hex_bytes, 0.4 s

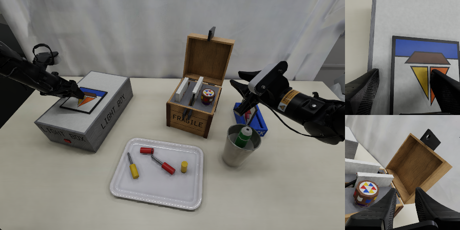R 188 270 391, -50 17 85, 70 -50 52, 25. L -337 370 438, 25 87 43, 96 -15 -25, 69. Camera 492, 1 73 68, 100 -1 0

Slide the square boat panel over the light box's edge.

800800800800800800BC47F78898098008008004BA
